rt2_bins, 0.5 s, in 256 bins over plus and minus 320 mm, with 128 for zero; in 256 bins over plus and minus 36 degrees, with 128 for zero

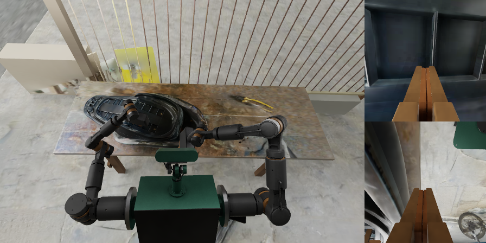R 331 -16 150, 7 37 -93, -100 1 -7, 0. L 512 228 124, 15 -5 -99, -30 -96 0, 0. Camera -139 6 1196, 53 -4 -85, -3 -100 2

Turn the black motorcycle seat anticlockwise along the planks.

0 130 127 122 128 128 128 255 121 136 128 132 140 127 255
